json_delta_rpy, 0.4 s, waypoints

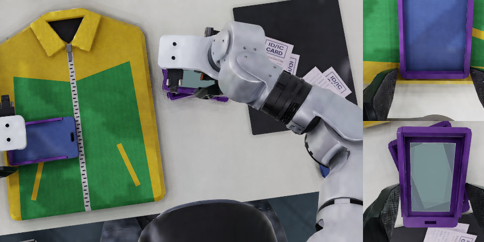R 308 -44 54, 7 26 -96, 98 -22 1, 66. L 236 269 35, 1 -35 -94, -100 -1 0, 72. Camera 93 17 987, 15 -2 -99, -14 -99 0

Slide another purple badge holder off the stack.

{"right": {"position": {"x": -14.4, "y": -0.5, "z": 14.9}, "rotation": {"roll": -0.1, "pitch": 0.2, "yaw": 2.6}, "grip": 0.64}, "left": {"position": {"x": -4.2, "y": -9.8, "z": 24.1}, "rotation": {"roll": -0.3, "pitch": 0.0, "yaw": -0.2}, "grip": 0.87}}
